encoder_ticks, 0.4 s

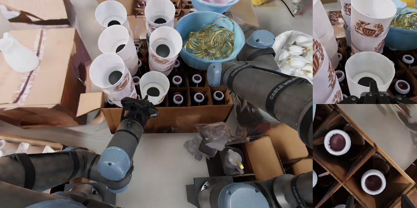R joints -88 -101 -121 -47 90 46, 476 -379 455, 0 0 -100, -70 -72 0, 70. L joints -107 -98 -159 49 90 0, 370 6 574, 84 -27 -47, -30 -95 0, 0. Camera 75 -9 1151, 42 -4 -90, -4 -100 2
1045,894,667,1509,3071,2570,70,829,931,235,2610,3069,2051,0

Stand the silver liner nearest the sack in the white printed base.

1046,809,632,1628,3071,2572,70,828,930,236,2610,3069,2051,0
